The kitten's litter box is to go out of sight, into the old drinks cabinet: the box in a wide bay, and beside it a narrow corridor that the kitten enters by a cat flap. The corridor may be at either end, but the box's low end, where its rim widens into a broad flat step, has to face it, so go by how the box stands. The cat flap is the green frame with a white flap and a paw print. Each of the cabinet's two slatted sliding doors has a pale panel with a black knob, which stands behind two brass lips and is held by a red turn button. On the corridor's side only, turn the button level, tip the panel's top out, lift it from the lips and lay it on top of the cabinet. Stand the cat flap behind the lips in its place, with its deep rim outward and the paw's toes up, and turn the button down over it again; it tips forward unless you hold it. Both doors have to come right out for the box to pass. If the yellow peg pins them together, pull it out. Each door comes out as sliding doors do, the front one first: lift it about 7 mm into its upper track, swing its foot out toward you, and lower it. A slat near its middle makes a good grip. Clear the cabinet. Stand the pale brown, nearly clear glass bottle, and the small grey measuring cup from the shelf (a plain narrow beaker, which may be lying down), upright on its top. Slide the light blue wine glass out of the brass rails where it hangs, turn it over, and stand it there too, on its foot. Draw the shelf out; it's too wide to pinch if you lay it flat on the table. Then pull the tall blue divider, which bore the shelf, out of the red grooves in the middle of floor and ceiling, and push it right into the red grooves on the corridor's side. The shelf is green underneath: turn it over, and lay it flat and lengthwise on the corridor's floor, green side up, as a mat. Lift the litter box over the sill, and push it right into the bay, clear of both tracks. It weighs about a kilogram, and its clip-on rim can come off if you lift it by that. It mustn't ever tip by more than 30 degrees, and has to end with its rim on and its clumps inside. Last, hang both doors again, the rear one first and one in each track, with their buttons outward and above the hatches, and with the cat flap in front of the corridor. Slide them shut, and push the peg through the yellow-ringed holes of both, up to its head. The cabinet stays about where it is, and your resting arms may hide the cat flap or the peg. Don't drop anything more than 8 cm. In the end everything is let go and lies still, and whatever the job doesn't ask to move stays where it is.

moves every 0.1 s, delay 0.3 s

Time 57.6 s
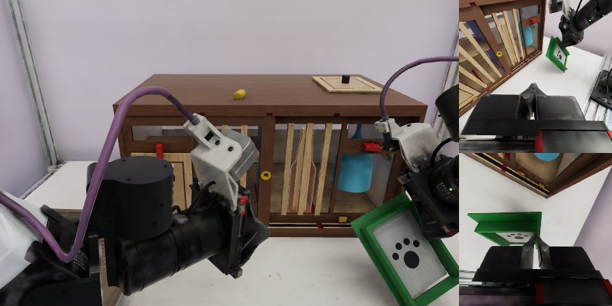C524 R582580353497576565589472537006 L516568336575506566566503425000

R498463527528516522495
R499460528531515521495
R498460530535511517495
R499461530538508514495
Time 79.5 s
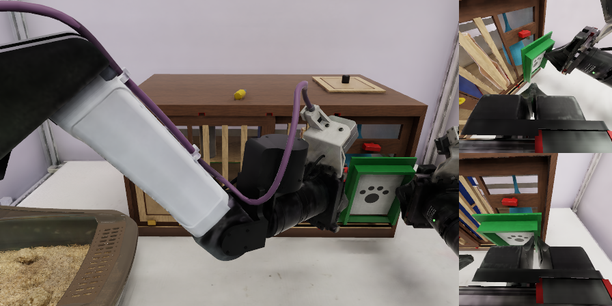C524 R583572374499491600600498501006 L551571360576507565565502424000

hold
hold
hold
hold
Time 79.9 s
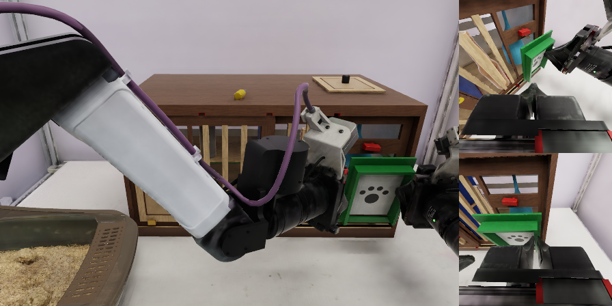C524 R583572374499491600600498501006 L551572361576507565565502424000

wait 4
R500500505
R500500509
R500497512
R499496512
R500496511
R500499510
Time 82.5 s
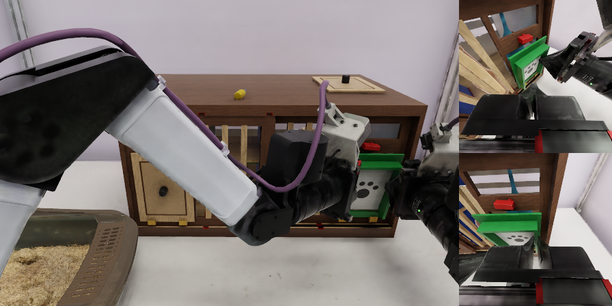C524 R582574383498494600600499502006 L559573369575507566566502425000

R502511502491501499495
R502508503492501499495
R502507503493501499495
R502507502494501499495
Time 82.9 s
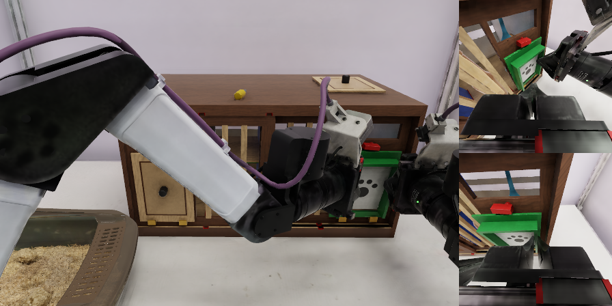C524 R582574384498500600600499502006 L559572369575507565565502424000

R502507501495501499495
R501507501495501499495
R501507500496501499495
R502507500496501499495
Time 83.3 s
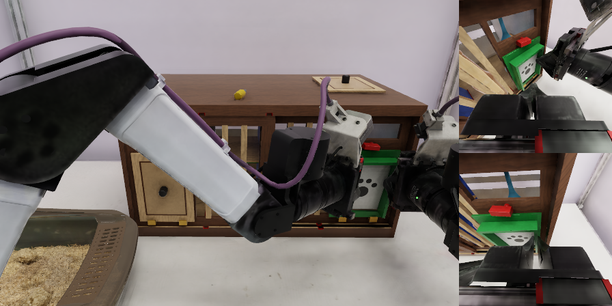C524 R582574385498503600600499502006 L559572369575507565565502424000

R502507500496501499495
R502507500496501499495
R501507500496501499495
R502507500496501499495
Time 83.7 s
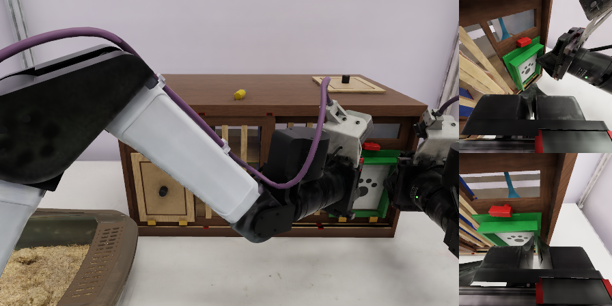C524 R582574385498503600600499502006 L559572369575507565565502424000

R502507500496501499495
R502507500496501499495
R501507499497501499495
R501507499497501499495
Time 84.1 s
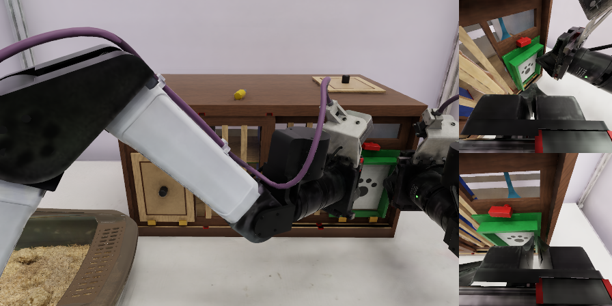C524 R582574385498503600600499502006 L559572369575507565565502424000

R502507499497501499495 L500500508
R502507499497501499495 L501501515500501500500
R502507499497501499495 L501500522
R502507499497501499495 L498501527
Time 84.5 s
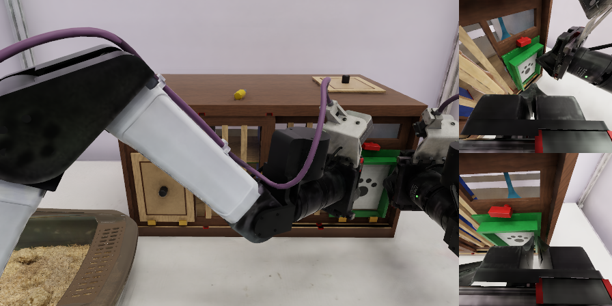C524 R582574385498504600600499502006 L559572369575507565565502424000

R502507499497501499521 L495502527
R502507499497501499521 L495502524500500501500
R501507499497501499519 L496503514
R501503499 L497504507
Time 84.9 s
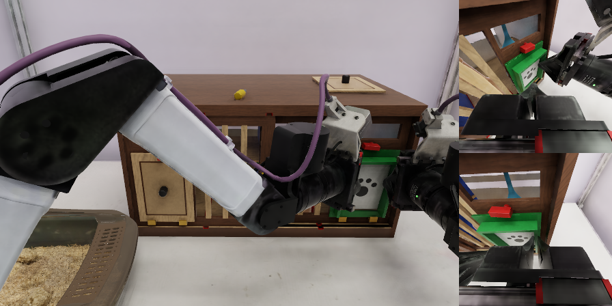C524 R582574385498504600600499502006 L561571374576505565565501424000

L496504506
L495503508
R501502490499500499500 L495503508
R501504481 L494503508
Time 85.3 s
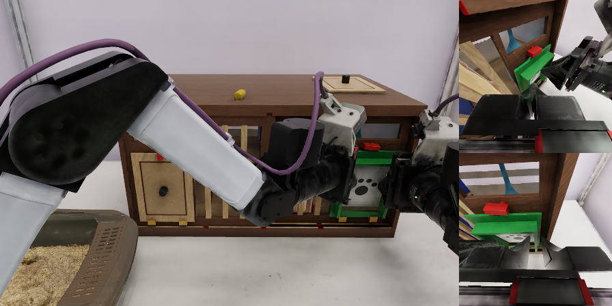C524 R582576385499507600600499501026 L561571378576505565565501424000

R501504469498500499500 L494503507
R501503459 L494503507
R500500462499500500500 L494502507
R498500469499499501500 L495502506
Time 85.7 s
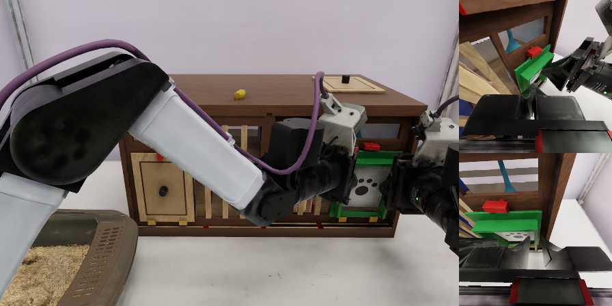C524 R582576383499508600600499501026 L561571378577505564564501423000

R495504480498499507500 L496502505
R492508486496498513500 L497501503
R490509489496498521500 L498501502
R488505490496498527500 L498501502
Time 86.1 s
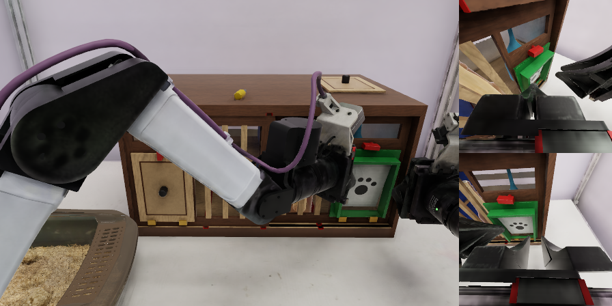C524 R583572374500504600600499500026 L561571379577506563563502423000

R488501490498498530500 L498501502
R488498491498498531500 L498500502
R488497491499498531500 L498500502
R489498492498498531500 L498501502
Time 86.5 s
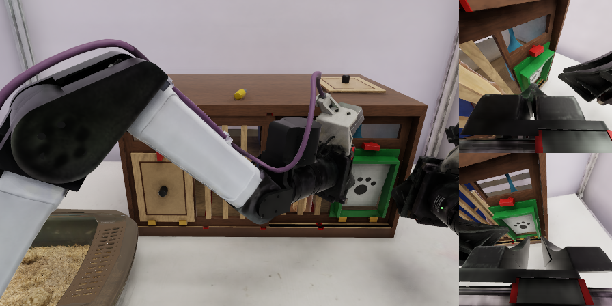C524 R582572372500505600599515499026 L561571379577506563563502423000

R489496492499499531500 L498500502
R489496492499499531500 L498500502
R489495492499499531500 L498500502
R489495492499498531500 L499500501
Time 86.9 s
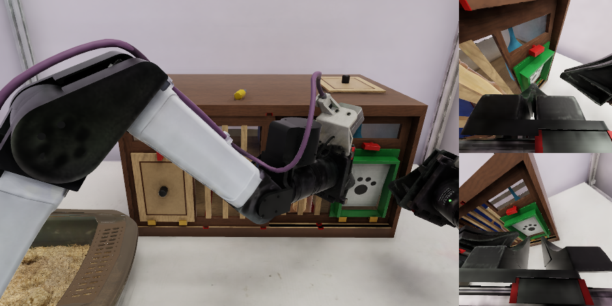C524 R580570371500504600591542499026 L560571379577506563564502423000

R490496493499498531500
R490496493499498531500
R490496493499499531500
R491496492500499530500 L499500501
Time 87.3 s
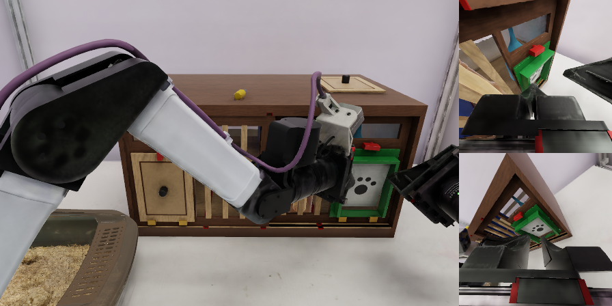C524 R578567370500502600576565498026 L560572379577506563564502423000

R491495492500499530500
R491497492499499530500
R491497492499499530500
R491498492499499530500
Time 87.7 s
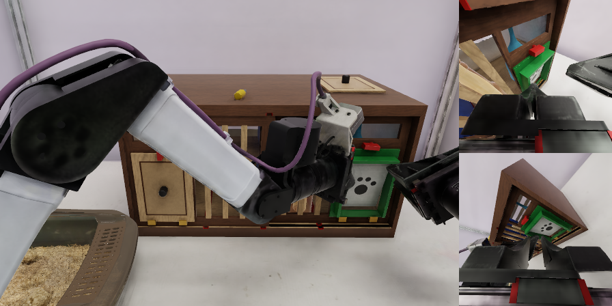C524 R577564369501501600556583499026 L560572379577506564564502423000

R491498492500499530500
R491497492500499529500
R491496498501499527500
R491492503502499524500
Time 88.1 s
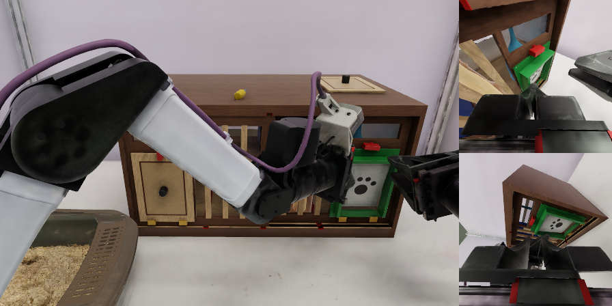C524 R575560368501499600531595501026 L560572379577506564564502423000

R494495504502499518500
R495495506502499511500
R497493507503499506500
R497488507504499503500
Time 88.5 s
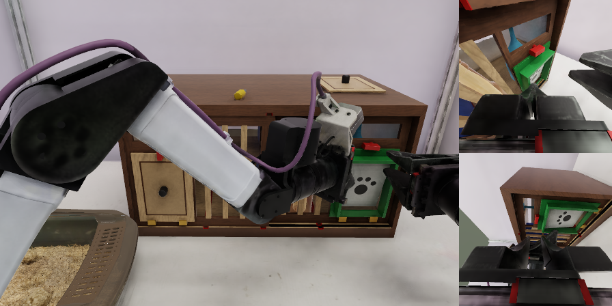C524 R572560368501499600508600501026 L560572379577506564564502423000

R497487509505499502500
R497488509504499501500
R497490509504499501500
R497490506504499501500
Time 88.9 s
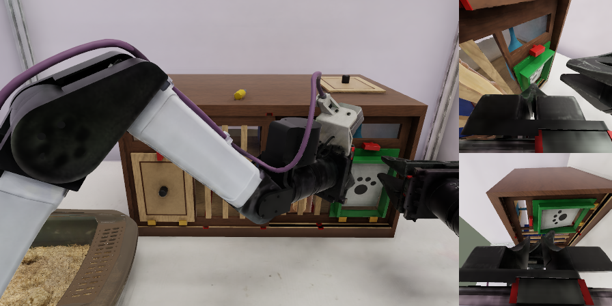C524 R572563370501503600503600497026 L560572379577506564564502423000

R498489503505499501500
R498488501505499501500
R498488500505499501500
R498490500504499501500
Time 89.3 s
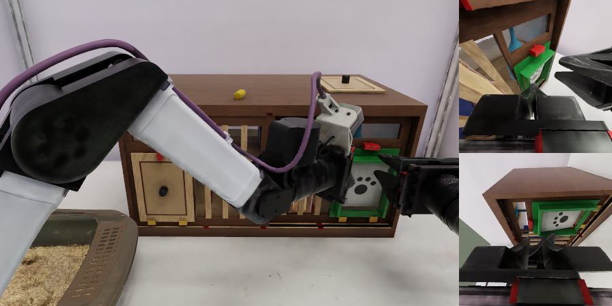C524 R572563373501504600503600496026 L560572379577506564564502423000

R498490500504499501500
R498491500503499501500
R498493500
R498496500
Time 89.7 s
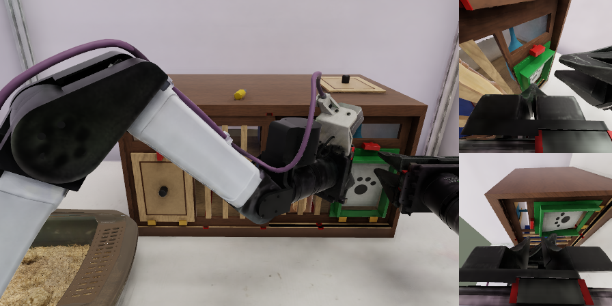C524 R572562373501502600503600498026 L560572379577506564564502423000

R499498499
hold
hold
hold
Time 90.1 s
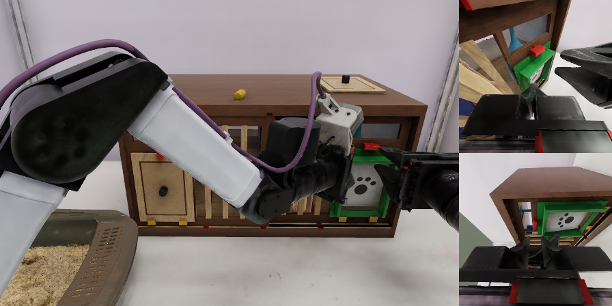C524 R572560373501500600502600500026 L560572379577506564564502423000

L499501501
L499502502500499500500
R498498508500499500506 L499503502
R498495515501499500506 L499504503
R498495515 L499504503
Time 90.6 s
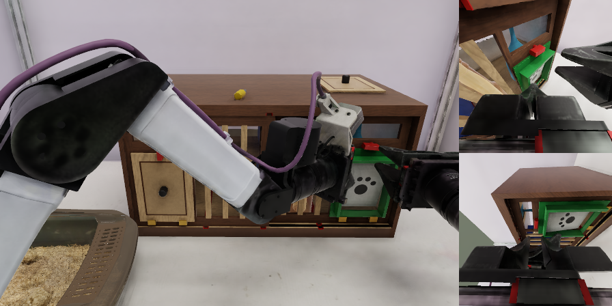C524 R571560373501499600502600501026 L560572379577506564564502423000

R498495516 L499506503
R499496514 L499507503
R500497512 L499507503
R500499512 L499507503
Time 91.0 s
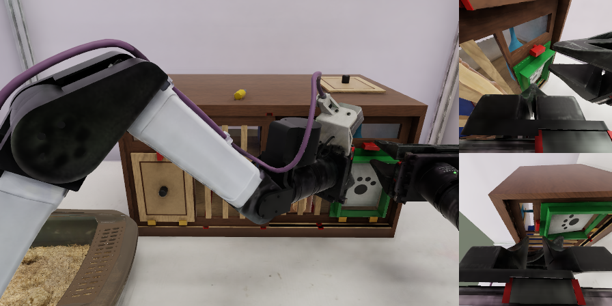C524 R570559377500499600502600501031 L560572379576506564564502423000

R501501510 L500506502
R502501511 L500506502
R502503510 L500505502
R503504510 L500504501
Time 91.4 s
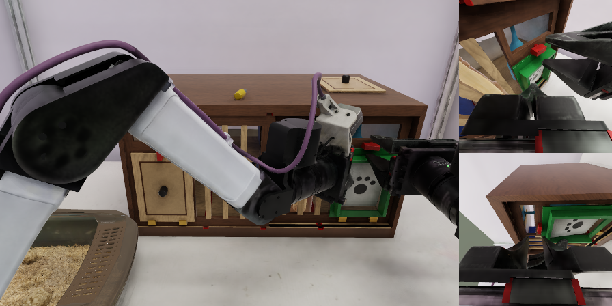C524 R570557380499498600502600502031 L560572379576506565565502424000

R503504510499501500500 L499503501
R503503509 L499502501
R502501506 L499502501
R502502503 L499502500
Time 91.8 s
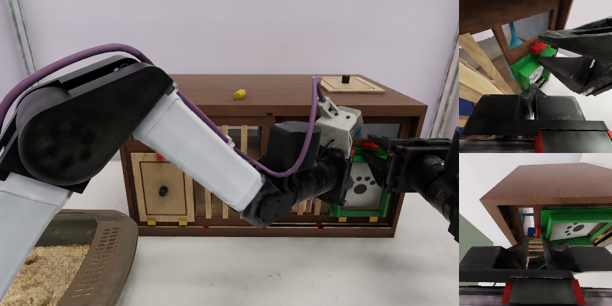C524 R570559383499499600502600501031 L560573379576506565565502424000

R502504502
R502504502
R502504502
R502504502
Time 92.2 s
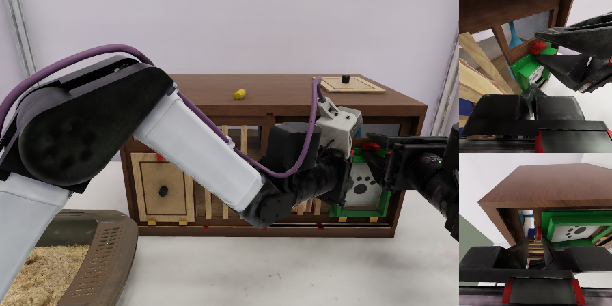C524 R570558384499498600502600502031 L560573379576506565565502424000

R502503502
R502501501
hold
hold
hold
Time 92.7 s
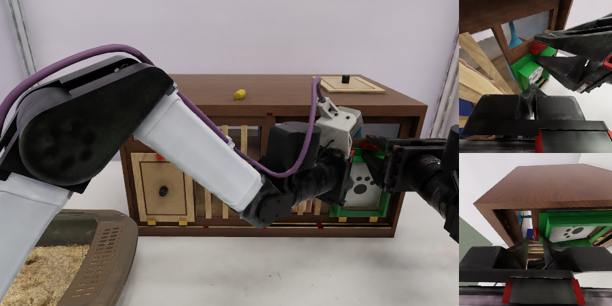C524 R570559384499500600502600500031 L560573379576506565565502424000

hold
L497501494500499499500
L494500489501499498500
L489505488
L486504489502500497500
L487497492503501496500
L492490490504503494500
